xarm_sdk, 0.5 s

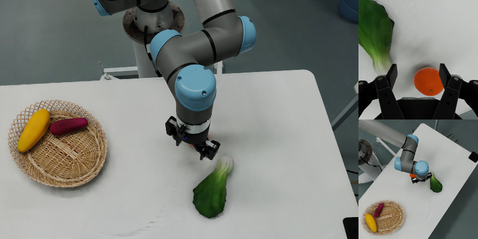R 489 342 101, 0 0 -100, -18 -98 0, 72. Camera 809 438 887, -44 -18 -88, -39 92 1
arm.set_servo_cartesian([488.8, 342.3, 100.5, -179.9, -0.2, -10.5])
arm.set_gripper_position(687)

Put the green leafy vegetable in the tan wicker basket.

arm.set_servo_cartesian([477.1, 438.3, 66.5, -180.2, -0.1, -4.5])
arm.set_gripper_position(685)
